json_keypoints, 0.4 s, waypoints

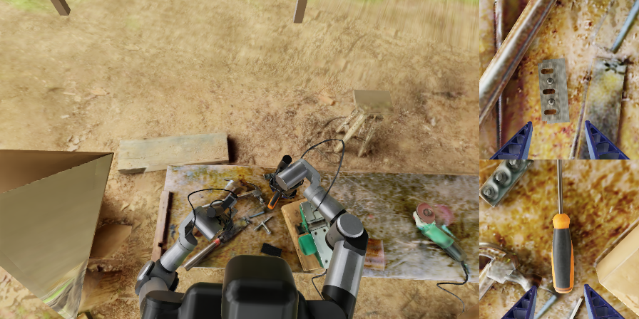R 488 -147 100, 13 5 -99, -48 -87 -11, 44. L 375 83 70, 33 -26 -91, -60 -80 0, 49. Camera 73 20 1327, 43 1 -91, 4 -100 1
{"right": {"points": [472.2, -153.1, 219.2, 502.9, -119.3, 103.7, 472.6, -174.9, 97.0]}, "left": {"points": [334.9, 113.7, 179.3, 354.4, 55.5, 70.6, 395.7, 110.5, 70.4]}}

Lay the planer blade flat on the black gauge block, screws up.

{"right": {"points": [472.3, -153.1, 219.1, 503.1, -118.9, 103.6, 472.4, -175.2, 96.8]}, "left": {"points": [357.5, 100.7, 121.1, 380.3, 44.0, 12.3, 418.0, 100.6, 12.0]}}
